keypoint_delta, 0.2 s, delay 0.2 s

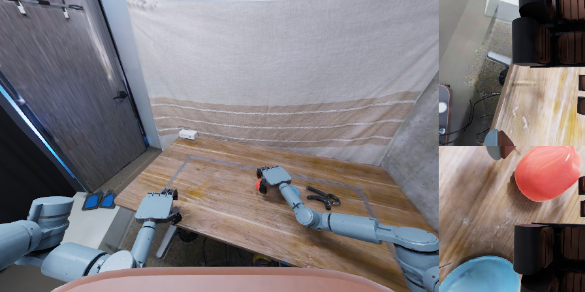R 238 642 531, 1 100 -1, -23 0 -97, 86, tips -74 -60 117, -97 -158 118, -75 -173 114, -14 -82 61, 5 -92 52. L -202 591 347, 1 100 -1, -41 1 91, 90, tips -76 64 114, -95 166 113, -71 179 110, -12 83 61, 8 92 53. Base. Camera 686, 0 58 81, 100 0 0

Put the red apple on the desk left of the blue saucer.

R500479500502501504500500495t500500500i500500500m500500500r500500500l500500500 L500500500499500504502500496t500500500i500499500m500499500r500500500l500500500 B500500500
